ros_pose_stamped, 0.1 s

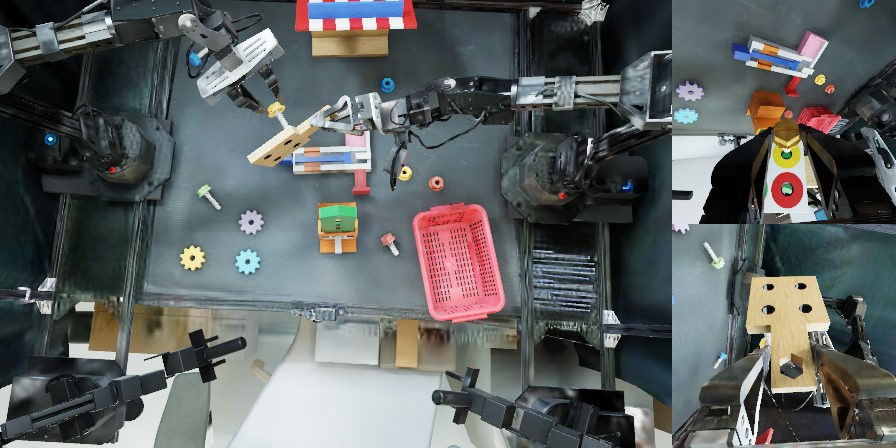R 0 25 279, -18 95 -27, -24 22 94, 38. L 43 116 249, -17 -43 -88, 53 -80 29, 24. Camera -311 -21 1048, 18 1 -98, 6 -100 0
right_pose: {position: {x: -0.0001, y: 0.0253, z: 0.2795}, orientation: {x: -0.153, y: 0.781, z: 0.606, w: 0.004}}
right_gripper: {position: 0.0376}
left_pose: {position: {x: 0.0430, y: 0.1160, z: 0.2487}, orientation: {x: 0.937, y: 0.254, z: -0.144, w: 0.192}}
left_gripper: {position: 0.0237}

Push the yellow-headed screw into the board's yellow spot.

right_pose: {position: {x: 0.0001, y: 0.0254, z: 0.2792}, orientation: {x: -0.153, y: 0.781, z: 0.606, w: 0.004}}
right_gripper: {position: 0.0207}
left_pose: {position: {x: 0.0397, y: 0.1126, z: 0.2543}, orientation: {x: 0.936, y: 0.255, z: -0.144, w: 0.196}}
left_gripper: {position: 0.0122}
